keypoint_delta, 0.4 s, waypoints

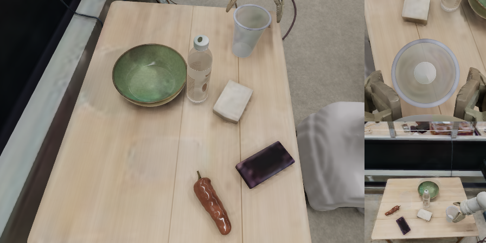R 194 434 548, -18 86 -47, -94 -1 35, 124. Camera 554, 0 89 46, 100 0 0

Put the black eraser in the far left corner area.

R505457506504500500496499503
